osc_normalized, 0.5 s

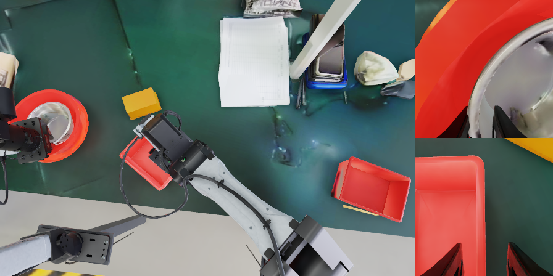R 289 96 69, 23 45 -86, 84 -54 -5, 37. L 262 404 73, 11 6 -99, 92 36 13, 19. Camera 176 -39 750, 21 2 -98, 11 -99 0

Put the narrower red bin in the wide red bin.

[-0.003, -0.004, -0.016, -0.009, 0.007, 0.001, 0.23, 0.015, -0.004, 0.406, 0.008, -0.007, -0.022, 0.62]
